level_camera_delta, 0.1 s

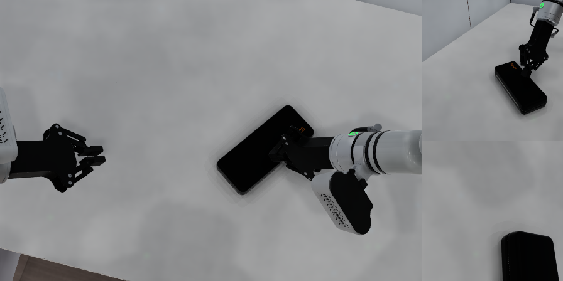R 105 988 279, -60 78 20, -52 -57 64, 0. L -162 864 241, 73 65 22, 28 2 -96, 8. Camera 1034, 0 96 29, 100 0 0

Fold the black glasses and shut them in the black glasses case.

R503479500500500500540 L500500500500500500542
